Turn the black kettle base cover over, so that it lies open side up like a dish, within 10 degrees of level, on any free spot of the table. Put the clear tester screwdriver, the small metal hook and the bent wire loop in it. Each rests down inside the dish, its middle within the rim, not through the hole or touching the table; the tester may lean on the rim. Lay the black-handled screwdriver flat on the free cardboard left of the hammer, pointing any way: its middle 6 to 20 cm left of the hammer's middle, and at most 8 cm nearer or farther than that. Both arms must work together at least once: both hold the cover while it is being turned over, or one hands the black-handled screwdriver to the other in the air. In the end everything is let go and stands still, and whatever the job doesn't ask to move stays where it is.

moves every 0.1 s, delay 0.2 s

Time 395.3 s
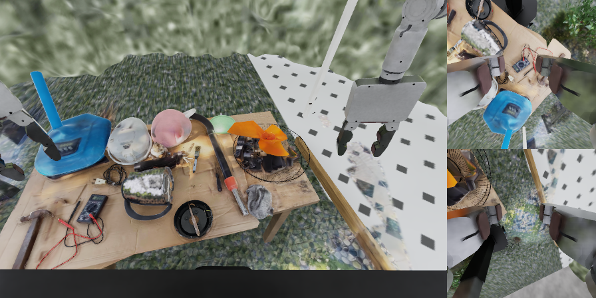C550 R622637363521598494594479475101e640508302 L362617332516598487431501428083e324561289 E500550

hold
B499505504
B499509509
B498514512
B498517515
B498519516
B498519517
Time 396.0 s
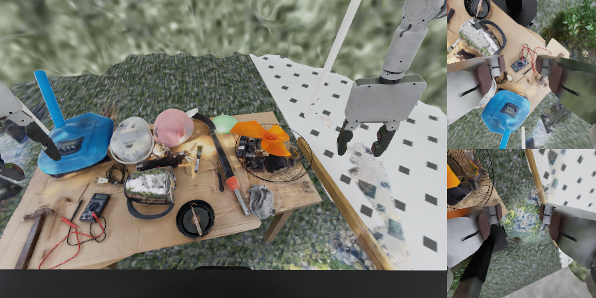C550 R620637364521598494595479476101e639508303 L360616330516598487431501427083e323561288 E500550

B498519518
B498519518
B498519518
B498519518
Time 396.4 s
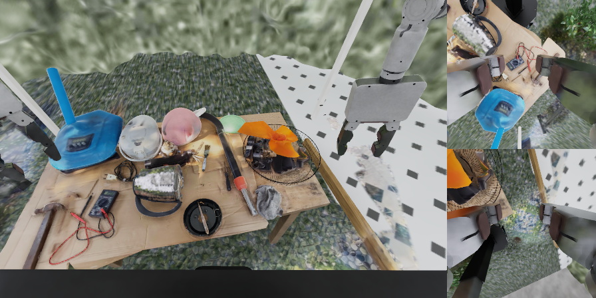C550 R627636364521598494595479476101e646507303 L367615331516598487431501427083e330560288 E500550

B498519518
B498519518
B498519518
B498519518
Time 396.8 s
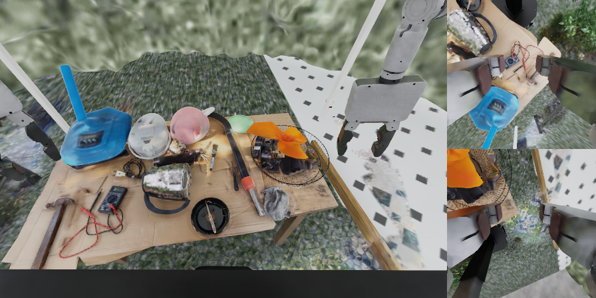C550 R616637364521598494595479475101e635508303 L356617331516598487431501427083e319561289 E500550

B498519518
B497519518
B497518518
B497518518
